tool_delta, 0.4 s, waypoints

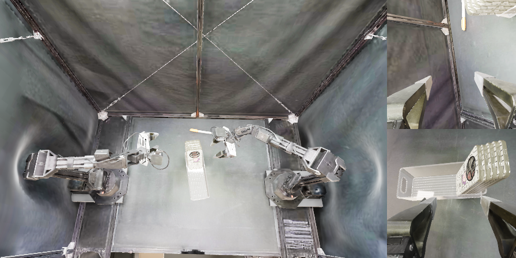R 99 1046 366, -69 69 -21, -14 16 98, 61. L -175 982 387, 48 61 63, -9 75 -66, 61. Camera 1255, 0 91 42, 100 0 0

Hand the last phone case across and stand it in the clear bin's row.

R499501501500500501501 L500500500500500500501
